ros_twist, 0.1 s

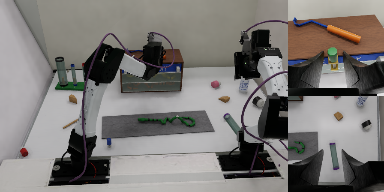R 241 -322 239, 81 1 -59, 1 -100 -1, 39. L 503 11 196, 99 -7 -8, -7 -100 -3, 40. Camera -765 120 822, 83 -5 -55, -5 -100 0

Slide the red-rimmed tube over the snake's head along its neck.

right_twist: {linear: {x: 0.000, y: 0.000, z: 0.000}, angular: {x: 0.00, y: 0.00, z: 0.00}}
right_gripper: {position: 0.040}
left_twist: {linear: {x: 0.000, y: 0.004, z: 0.000}, angular: {x: 0.00, y: 0.00, z: 0.00}}
left_gripper: {position: 0.040}
